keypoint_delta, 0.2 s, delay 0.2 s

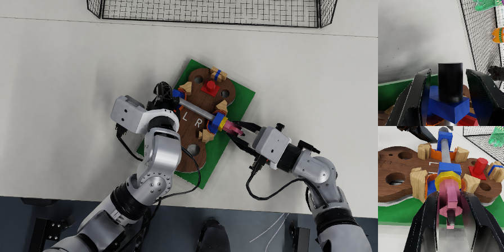R 87 747 168, -82 26 51, 49 -16 86, 20. L -55 745 241, -7 60 79, 36 -73 58, 34. Camera 823, 0 97 23, 100 0 0

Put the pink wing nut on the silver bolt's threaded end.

R494504490518500532504485506 L500500500502497503498503497
